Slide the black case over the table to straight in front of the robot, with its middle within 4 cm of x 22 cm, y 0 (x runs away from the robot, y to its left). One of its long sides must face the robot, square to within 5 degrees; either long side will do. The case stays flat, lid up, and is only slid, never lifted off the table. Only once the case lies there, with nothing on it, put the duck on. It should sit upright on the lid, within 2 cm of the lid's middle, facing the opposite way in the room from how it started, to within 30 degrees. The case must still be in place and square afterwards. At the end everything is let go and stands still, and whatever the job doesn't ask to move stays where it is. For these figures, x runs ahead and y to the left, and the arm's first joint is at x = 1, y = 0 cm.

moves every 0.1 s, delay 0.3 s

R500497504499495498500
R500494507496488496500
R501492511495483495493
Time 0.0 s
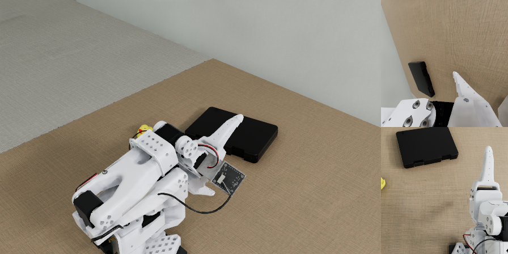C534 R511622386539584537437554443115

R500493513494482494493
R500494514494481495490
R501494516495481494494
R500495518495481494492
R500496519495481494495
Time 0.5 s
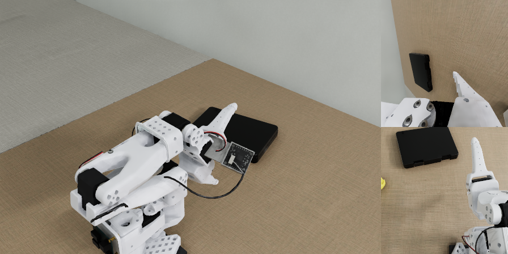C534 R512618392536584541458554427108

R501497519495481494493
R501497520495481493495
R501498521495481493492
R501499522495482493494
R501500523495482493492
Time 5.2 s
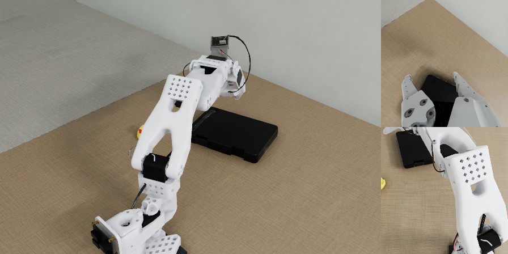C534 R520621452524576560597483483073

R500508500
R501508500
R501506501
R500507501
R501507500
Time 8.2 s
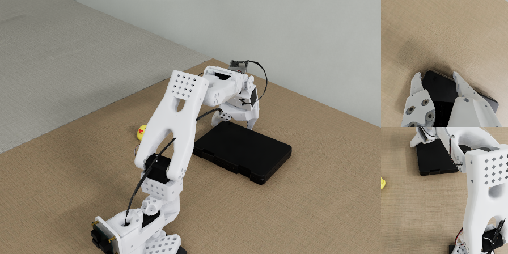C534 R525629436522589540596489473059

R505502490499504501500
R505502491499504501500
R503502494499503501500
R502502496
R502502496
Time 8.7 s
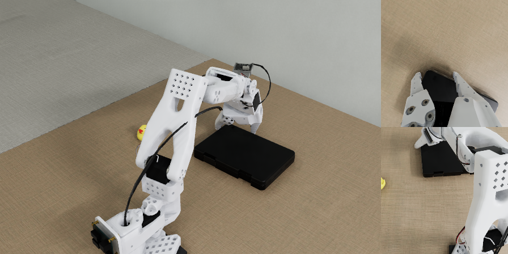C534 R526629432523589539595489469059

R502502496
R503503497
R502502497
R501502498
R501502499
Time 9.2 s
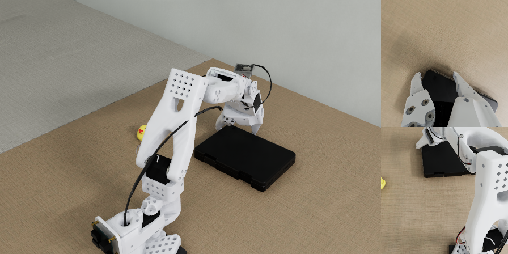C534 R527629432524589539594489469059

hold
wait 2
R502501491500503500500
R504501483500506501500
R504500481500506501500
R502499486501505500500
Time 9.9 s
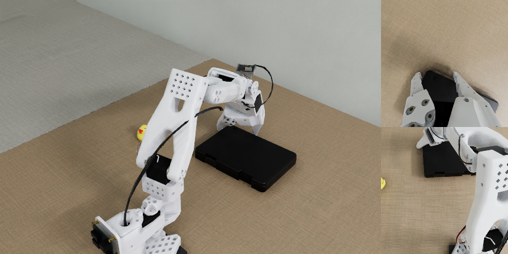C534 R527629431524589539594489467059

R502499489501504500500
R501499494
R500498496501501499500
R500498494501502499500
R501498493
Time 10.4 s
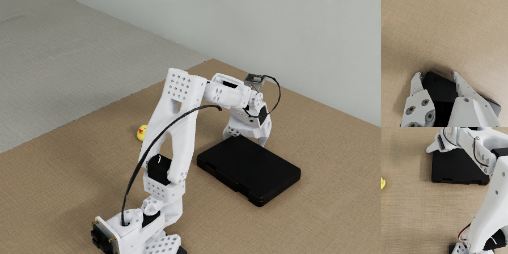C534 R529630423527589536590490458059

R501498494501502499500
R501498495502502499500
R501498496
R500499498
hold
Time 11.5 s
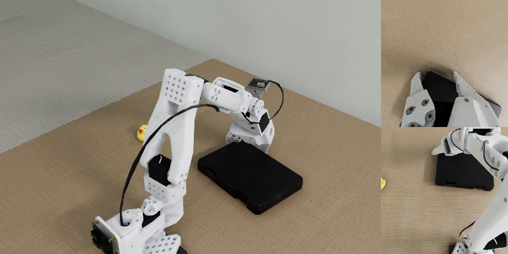C534 R530629418529588536588490453059

R494498496497496501500
R494499496497496501500
R495499498498496500500
R497498500
R498498501
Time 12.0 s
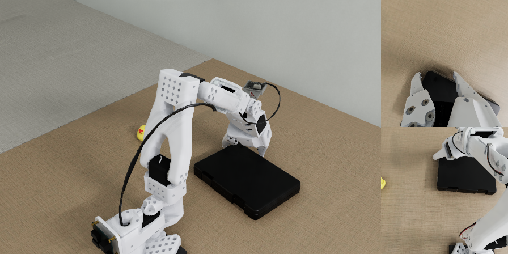C534 R528629416527590533589489456059

R498499501
R498499501
R499498501
R499499501
hold
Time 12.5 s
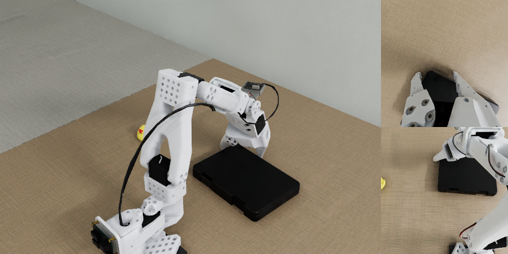C534 R527629415526591533590489457059

hold
R500496505
R501491510
R501480511501500501500
R501472510
R488471511500501504495
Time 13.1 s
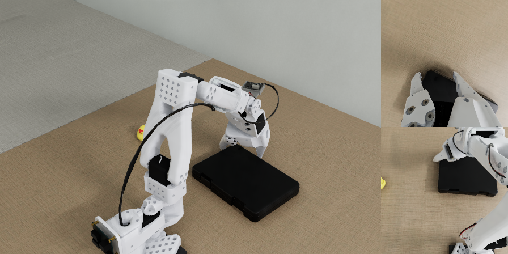C534 R527628416525592531590490459059

R475472511499503507495
R469482512499502507494
R468490512499502506500
R468495511498502506500
R468496511498501505500
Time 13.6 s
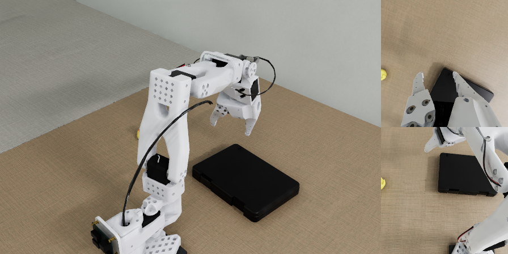C534 R518617419515596526590497457054

R467498511497502505500
R468498510497502504500
R468500510495502504495
R467501510495502504495
R470502509496501502500
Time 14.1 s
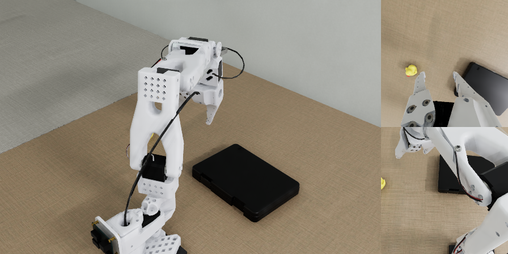C534 R501616424506598519588504453052

R481501506498501501500
R485503505498502501500
R485505505497502501500
R485505505497501501500
R488504504497502500500
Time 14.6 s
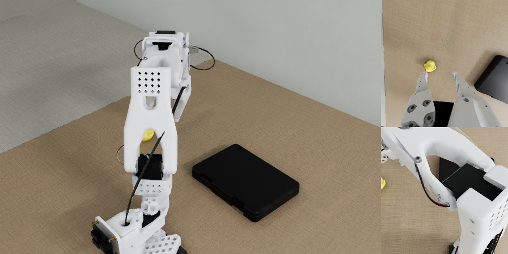C534 R489617427502599511586504450048

R490503504
R491503504499501500500
R492503503
R492503503499501500500
R493502503
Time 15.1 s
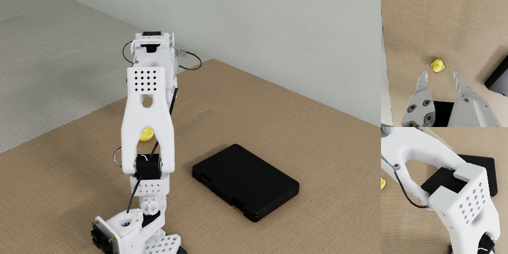C534 R483619429501600505586502449048

R493502503500501500500
R496500502
R498500502
R499500502
hold
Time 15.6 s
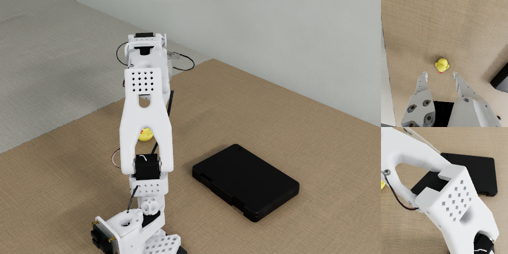C534 R480620429501600502585500448048

R499500501
R499499502
R499499502
hold
hold
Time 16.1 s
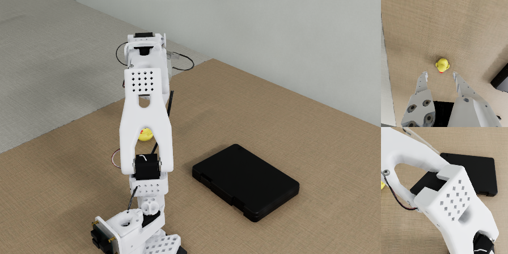C534 R480620430501600503585501447048

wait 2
R500500500500504500500
R500500500500508500500
R499503500499510500500
R499507499497511500500
R499511499498506500500
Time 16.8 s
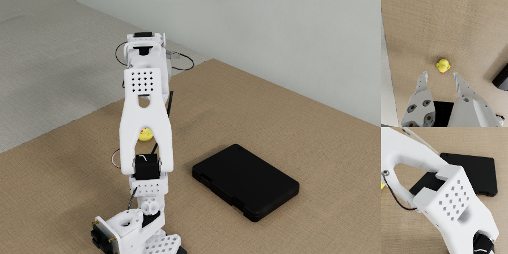C534 R480620430501600503581501442048

R500513500
R500511500
R500509500
R500506501
R500504501
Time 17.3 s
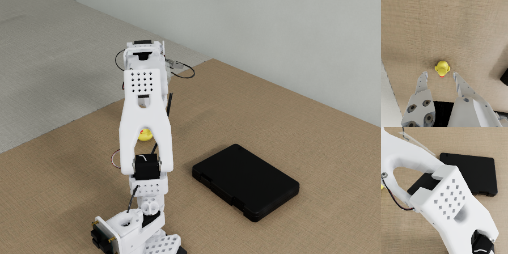C534 R480625429501600500575499434048

R500506501
R500508500
R500508500
R500505500
R500502500
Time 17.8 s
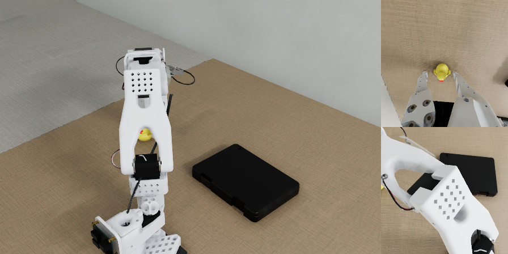C534 R480628430501600500575499434048

hold
hold
hold
R498501502501500500489
R497501504500500500489
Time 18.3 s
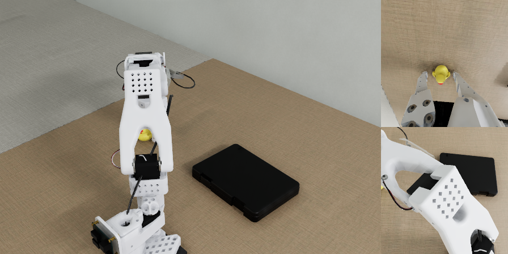C534 R480629429501600500575499434048

R497500503500500500472
R499500500500500500477
R500500499499500500486
R501500500500500500487
R501500499500500500487
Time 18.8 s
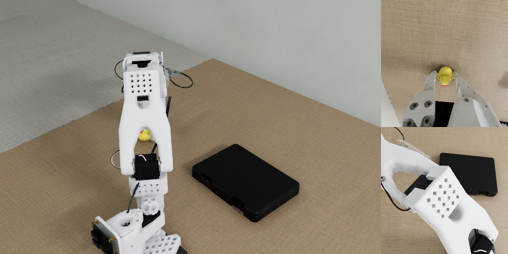C534 R479629431501600502576500434030

R501500500500500500487
R501494499
R500488500
R500477501502500500490
R500468502506500501490
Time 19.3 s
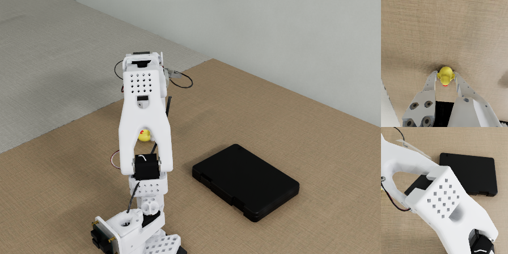C534 R479629430501600500576499434029

R501478503505500501490
R501493502
R500499501
hold
hold
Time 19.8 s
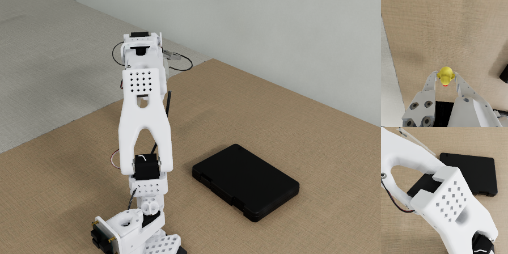C534 R479620431501600505576502435029

hold
hold
R502499498500506500490
R504498497500513501490
R505496497501517501490
R506496497502519501490
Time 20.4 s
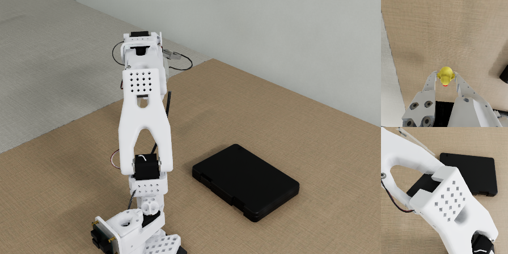C534 R479620430501600503573501432029

R508496496501520501490
R509496495501519501490
R509496495501519501490
R509496495501520501490
R510497495502520501490
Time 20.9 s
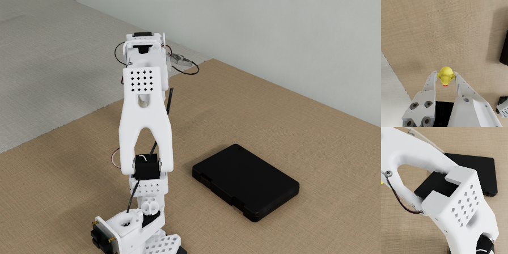C534 R481619427501600502550501413029

R510497494501520501490
R511497494501520500490
R511498494501519500490
R511497494502519500490
R511497493502520500490
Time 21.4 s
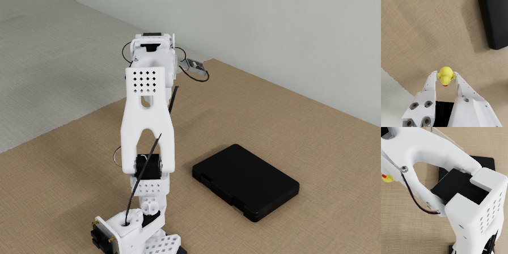C534 R486618423501600501512500401029

R512498493501520500490
R512499492501520500490
R513499492501520500490
R513498492501519500490
R513499492501520500490
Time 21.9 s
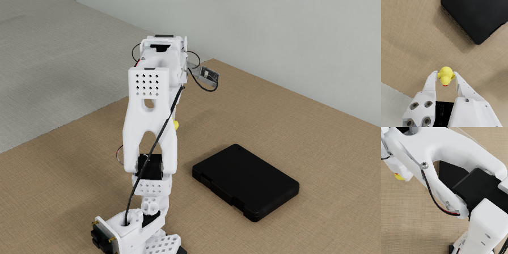C534 R492617419501600500476500403029

R512499493502520500490
R512499492502520500490
R513499492501520500490
R513499492501519500490
R513499491501520500490
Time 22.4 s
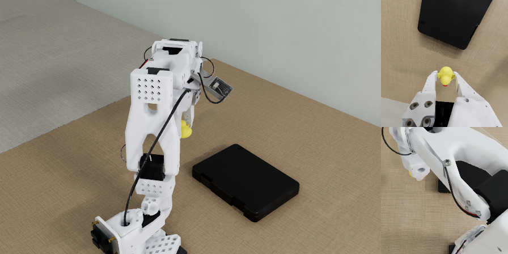C534 R498617414500600500443500418029

R513499492501520500490
R513499492501520500490
R513499492501520500490
R512499492501520500490
R512500492501519500490
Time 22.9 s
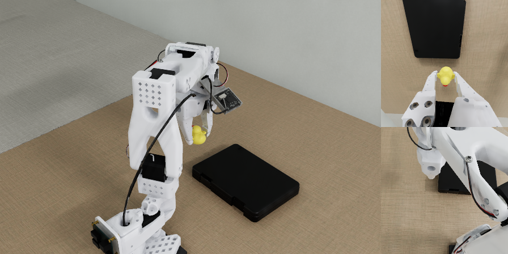C534 R503617410500600499419499441029

R512500492501519500490
R512500492501520500490
R512501492501520499490
R512501493501520499490
R511501492501520500490
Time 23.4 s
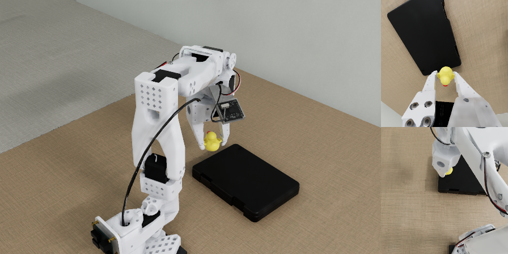C534 R510617405499600498403498477029

R511502492501520500490
R511502493501520499490
R510502494501520499490
R509503494500520500490
R509504493500519500490
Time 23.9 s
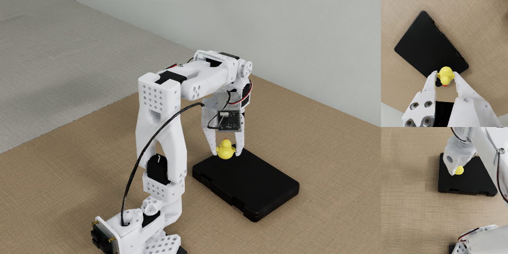C534 R515618401498600499401498513029

R509504494500519500490
R508504494500520500490
R508505495500520500490
R507505495500520500490
R506505496500518500490
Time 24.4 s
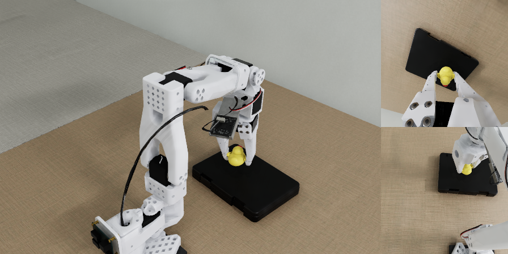C534 R519619398498600500410499544029

R504503498500511500490
R502504499500504500490
R502507499
R501508499
R501505499
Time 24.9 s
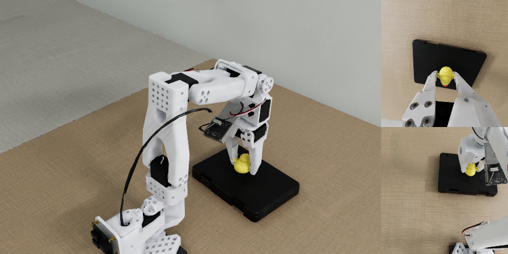C534 R521622396498600500426499567029

R501503500
R501503500
R501503500
hold
hold
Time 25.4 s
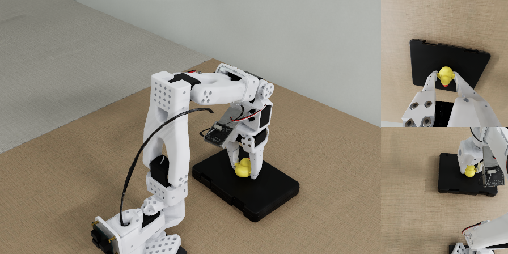C534 R522624396498600500426499567029

hold
R500501499500501500514
R500501499500501500512
R498498501500501500519
R497496503500501500512
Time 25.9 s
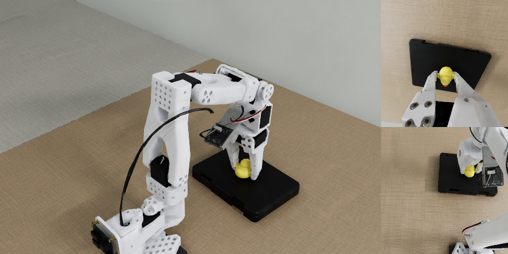C534 R522624396498600500426499567031

R498484503500500499507
R499473501
R500463503504499496500
R500458503506499494500
R500473503504499496500
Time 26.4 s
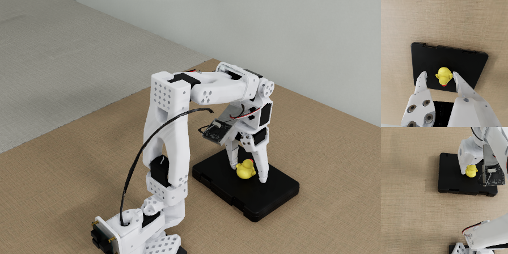C534 R521621395496600498428499569049

R500491503
R499498501
R499498501
R498498501
R498498501
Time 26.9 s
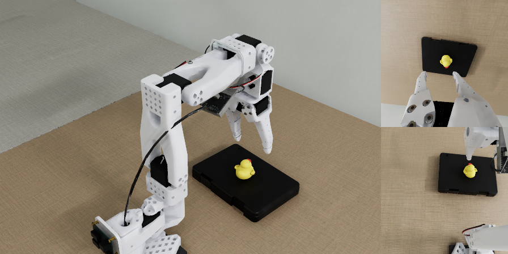C534 R522609396502600503428499569049

hold
hold
hold
hold
hold
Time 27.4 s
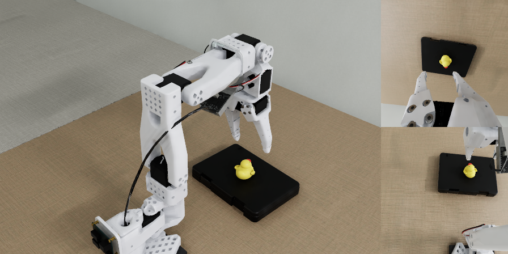C534 R521609396501600503427499569049

hold
hold
hold
hold
hold
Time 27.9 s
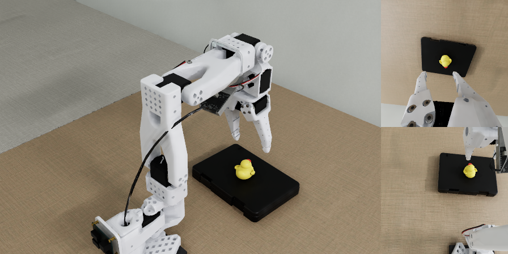C534 R521609396501600503427499569049

hold
hold
hold
hold
hold
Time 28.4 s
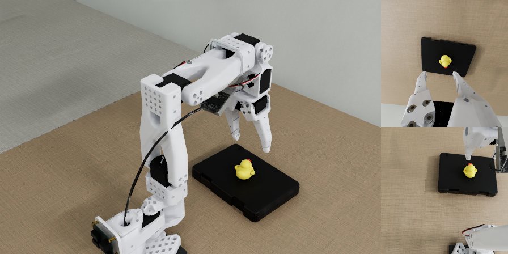C534 R521609396501600503427499569049

done
